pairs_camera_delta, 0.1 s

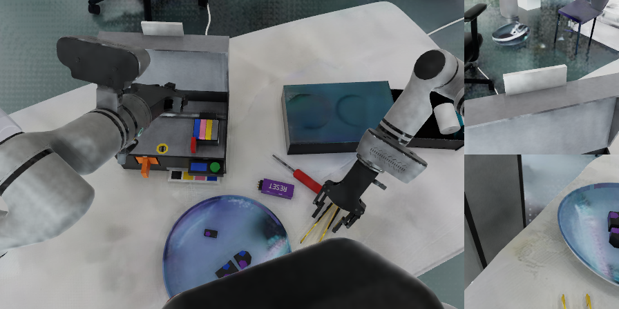R 189 124 686, -44 79 42, -78 -57 26, 42. L -106 -112 594, 22 -42 88, 96 26 -12, 0. Camera 725, 0 -42 -91

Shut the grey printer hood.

R: position x=+4 y=-5 z=-5 rotation rx=+0.3 ry=+0.1 rz=-0.1 grip=+1 | L: position x=-5 y=-19 z=-7 rotation rx=+1.5 ry=+0.2 rz=-0.1
